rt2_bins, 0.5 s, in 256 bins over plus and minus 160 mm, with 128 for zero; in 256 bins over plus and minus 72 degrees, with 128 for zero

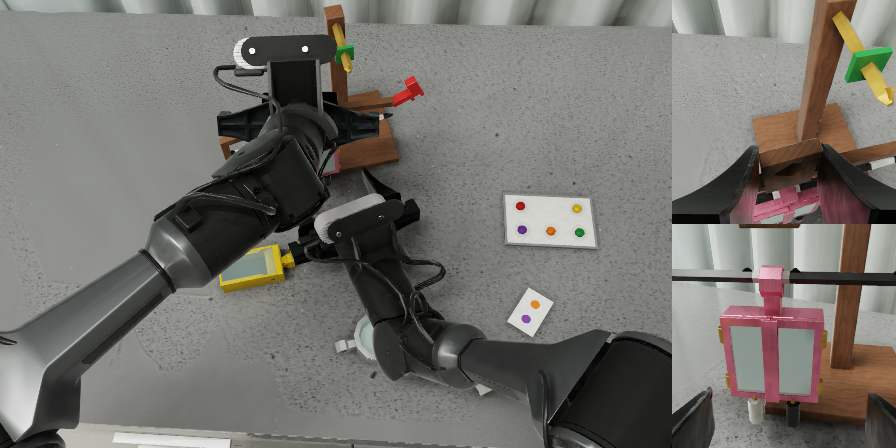R 381 46 66, 89 42 -15, 42 -91 -2, 77. L 415 75 186, 79 3 -61, 4 -100 0, 30. Camera -1 -5 715, 46 7 -88, 6 -100 -4

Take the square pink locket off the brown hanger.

0 130 127 127 128 128 127 55 128 128 128 128 128 128 255
